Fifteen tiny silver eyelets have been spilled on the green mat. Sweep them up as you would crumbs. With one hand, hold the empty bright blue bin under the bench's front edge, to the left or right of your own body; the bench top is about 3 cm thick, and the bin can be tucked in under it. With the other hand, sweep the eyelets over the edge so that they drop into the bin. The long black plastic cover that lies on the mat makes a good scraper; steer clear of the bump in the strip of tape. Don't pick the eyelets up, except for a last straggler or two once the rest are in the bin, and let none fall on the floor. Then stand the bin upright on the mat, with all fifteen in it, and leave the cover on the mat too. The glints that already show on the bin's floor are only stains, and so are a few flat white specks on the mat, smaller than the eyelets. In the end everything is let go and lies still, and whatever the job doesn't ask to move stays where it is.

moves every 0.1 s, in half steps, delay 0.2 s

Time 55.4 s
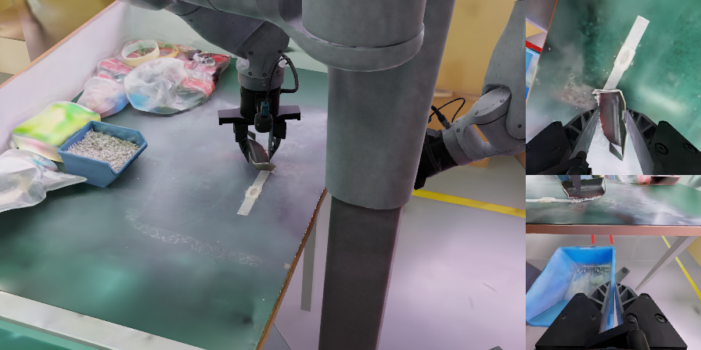C537 R554683480430567525533500594003e617573500 L498667475499600500401499487036e464556422

R477502507 L525500506500516500500
R472500507 L529500504499518498500
R470500507 L528500502499518498500e507514506
R478500506 L527500501500518500500e507516506
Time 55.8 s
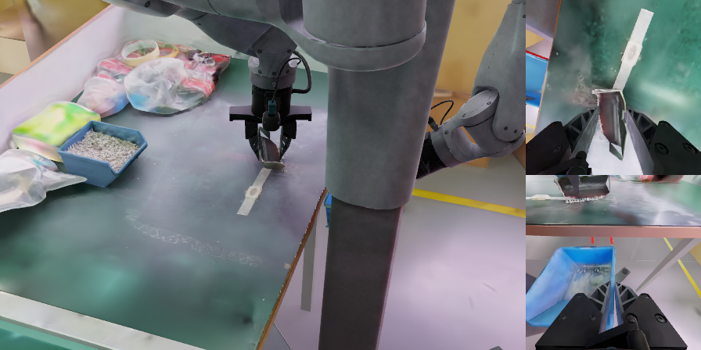C537 R549685481430567525533500594003e616575500 L503667477500600500400500498036e465559424

R485498505 L531500501500520500500
R488500503 L533502500499520498500
R490500502 L529502500499516498500
R494500501 L523500498498514501500
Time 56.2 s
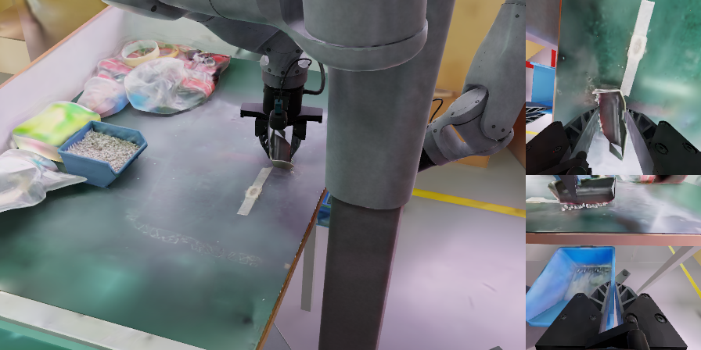C537 R545685482430567525533500594003e615576501 L508667477500600501401500512036e467561425

L522500496498514501500
L520500495500514500500
L517502494500514500500
L515502495500512500500
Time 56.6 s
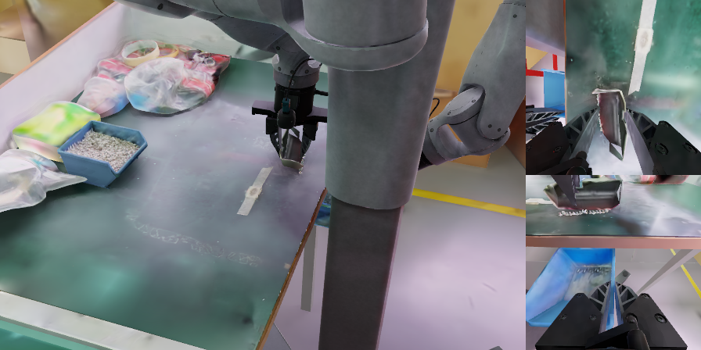C537 R544684483430567525533500594003e615576501 L513667478500600500402500522036e468561428

L515500495497510499500
L511500495497506499500
L508500498500504500500
L507502497
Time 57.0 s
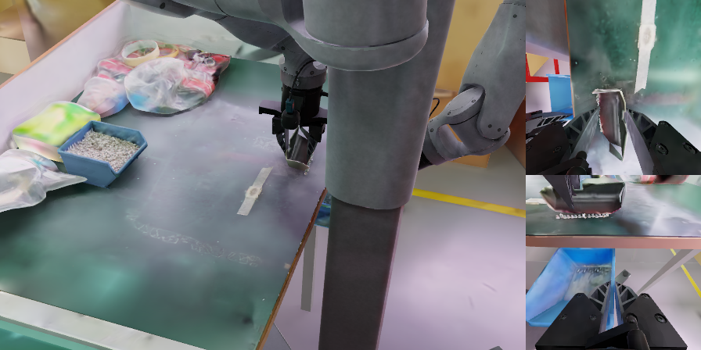C537 R544684483430567525533500594003e615576501 L516667477500600500404500529036e469561429

L511502495500504500500
L511500495
L511500495498504501500
L511502495
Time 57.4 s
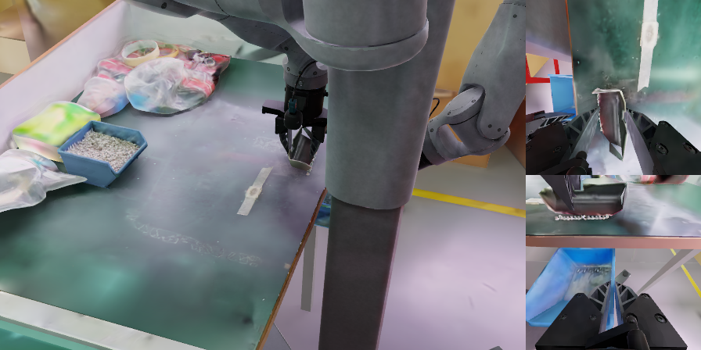C537 R544684483430567524533500594003e615576501 L517667477500600500405500531036e470561429

L508502494500504500500
L506500495
L508500494499504498500
L508502494
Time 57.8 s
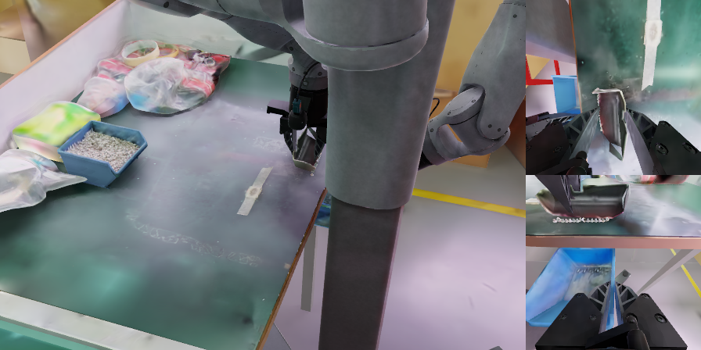C537 R544684483430567524533500594003e615576501 L519667477500600500406500533036e471561430

L508502494498504501500
L511500495
L508500494
L503502496
